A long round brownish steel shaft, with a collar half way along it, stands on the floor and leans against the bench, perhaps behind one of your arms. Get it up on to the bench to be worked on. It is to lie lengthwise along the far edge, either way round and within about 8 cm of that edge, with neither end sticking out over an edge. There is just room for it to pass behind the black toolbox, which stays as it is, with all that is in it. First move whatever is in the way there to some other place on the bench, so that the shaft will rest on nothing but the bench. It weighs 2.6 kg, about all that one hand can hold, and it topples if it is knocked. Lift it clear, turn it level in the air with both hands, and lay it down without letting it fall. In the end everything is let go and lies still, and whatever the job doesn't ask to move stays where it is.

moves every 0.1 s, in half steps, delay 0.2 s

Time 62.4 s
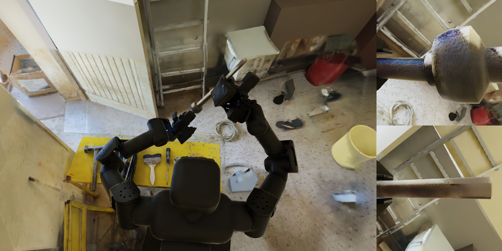C558 R540674423490520597586552498022e600720335 L496754427533545583572546447022e409729340

R484596511489516524490 L416534527493512527490
R482596509487514524490 L420534524493512525490
R480594506488514522490 L425532522494512523490
R481596505488514522490 L427530521494512523490
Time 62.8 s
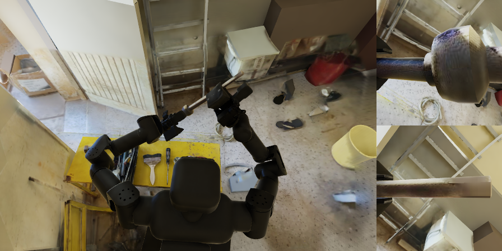C558 R538693427497527596573566483022e592734333 L480764430533558575555552435022e400721338

R479598504488512520490 L429530519492510521490e485486491
R479598502486510520490 L432530516492510521490e489492494
R478596500486510520490 L434528514492508521490
R478596498486510520490 L436526514492508521490
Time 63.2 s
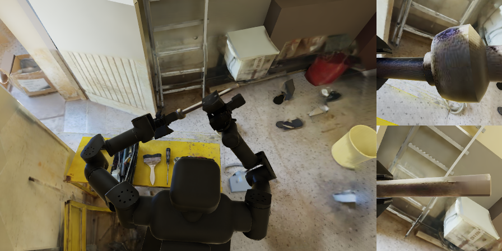C558 R535712428502536593560574470022e584744329 L467774431530570565540553425022e396717336

R476596498486510518490 L440524515492508519490
R476596496486508518490 L440524515492508519490
R477598494485508517490 L442524514490508521490
R477596494485508517490 L445522512490508521490
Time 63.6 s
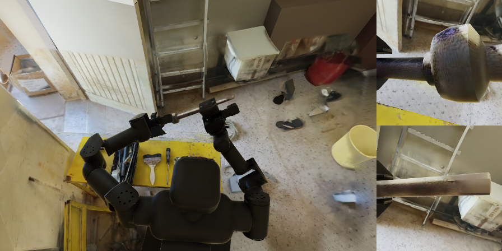C558 R531731428503547588545578457022e576752324 L455784430524580555526549417022e396715336

R475596493485506517490 L447520512490508519490
R475598491483506517490e487514483 L451520511490508519490
R478598490481506517490e492508488 L453520510488506520490
R476596489483504515490 L455518510488506520490
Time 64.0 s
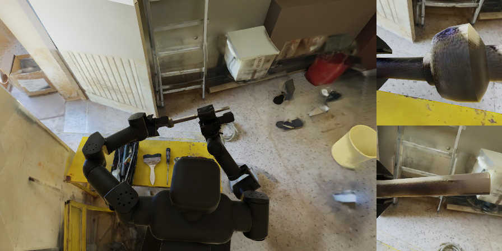C558 R527751427501558582531578445023e569758319 L445793429516589543514541410022e397713338

R474596489483504515490 L457516510488506520490e519504516
R474600487479504516490 L458518508486506520490e523506517
R476600487478502518490e493504497 L464518506485504517490
R476598487478502518490e500500500 L466514506484504519490
